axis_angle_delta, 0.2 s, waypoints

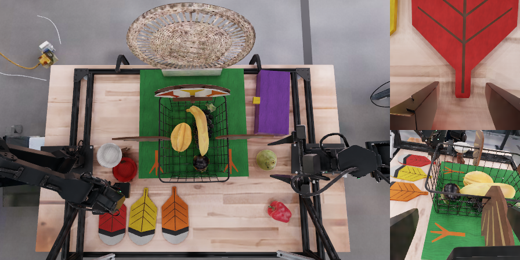R -3 -221 307, 0 88 -48, 99 7 13, 79. L -123 314 34, -23 0 -97, 1 100 0, 40. Camera -2 -3 920, 13 -1 -99, 0 -100 1

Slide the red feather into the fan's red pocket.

right position: 0.0 0.0 0.0; rotation: 0.02 1.00 -0.02 0.1; gripper: 8.0
left position: -0.3 0.0 -0.9; rotation: 0.48 -0.28 -0.83 0.6; gripper: 4.0
